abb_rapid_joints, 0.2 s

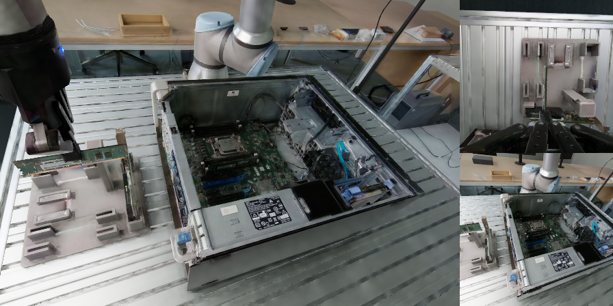R joints 38 -78 91 -103 -89 -143, 459 -364 223, -1 1 -100, -100 -2 1, 1. Camera 724 -274 501, -57 35 -74, 35 92 17
MoveAbsJ [38.1,-78.0,90.5,-103.0,-89.2,-143.3], vmax, fine, tool0;
g_MoveTo 1.1;

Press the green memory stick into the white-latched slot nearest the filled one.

MoveAbsJ [39.4,-80.5,90.0,-100.2,-89.2,-142.0], vmax, fine, tool0;
g_MoveTo 0.0;
